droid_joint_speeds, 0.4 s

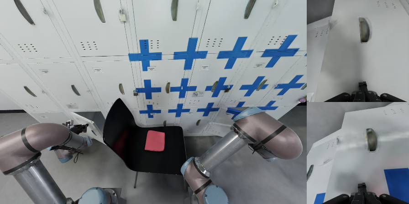R joints 29 -48 106 -191 -66 -23, 567 -823 51, 66 -35 -66, 47 88 0, 0. L joints 122 -52 123 -206 -129 37, 535 590 65, 80 -25 -55, 33 94 6, 0. Camera -51 -15 982, 68 1 -73, -1 -100 -2

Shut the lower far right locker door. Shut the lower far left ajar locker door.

[0.01, 0.05, -0.12, 0.07, 0.02, 0.00, 1.00, -0.14, 0.01, 0.02, -0.12, 0.17, -0.16, 1.00]
